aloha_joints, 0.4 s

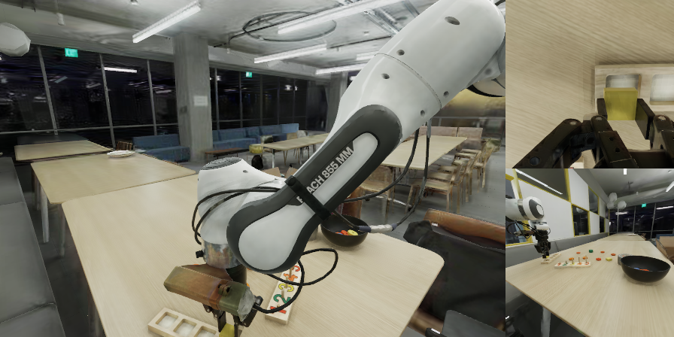R joints 33 20 -1 -117 -2 137 103, 502 316 51, -1 -1 -100, 93 37 -1, 30. Camera 180 566 482, 69 -68 -24, -70 -71 -1
[0.578, 0.356, -0.013, -2.043, -0.043, 2.394, 1.791, 0.36]

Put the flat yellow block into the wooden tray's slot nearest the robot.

[0.577, 0.381, -0.010, -2.034, -0.037, 2.425, 1.789, 0.00]
